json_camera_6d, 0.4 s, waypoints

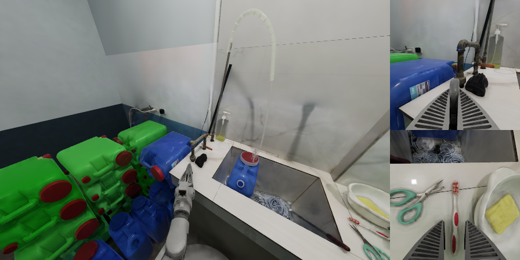R 801 422 433, 7 65 76, 65 -61 46, 39. L -45 269 685, 5 -39 92, 100 3 -4, 12. Base. Camera 637, 0 -87 -50
{"right": {"position": [0.801, 0.422, 0.433], "rotation": [-0.759, -0.459, 0.461, 0.647, -0.609, 0.459], "gripper": 0.039}, "left": {"position": [-0.045, 0.269, 0.685], "rotation": [0.011, -0.920, -0.391, 0.999, 0.031, -0.044], "gripper": 0.012}, "base": [0.000, 0.000, 0.000]}

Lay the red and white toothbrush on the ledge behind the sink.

{"right": {"position": [0.800, 0.444, 0.455], "rotation": [-0.760, -0.453, 0.467, 0.646, -0.609, 0.461], "gripper": 0.026}, "left": {"position": [-0.046, 0.270, 0.686], "rotation": [0.012, -0.924, -0.382, 0.998, 0.033, -0.049], "gripper": 0.050}, "base": [0.000, 0.000, -0.001]}
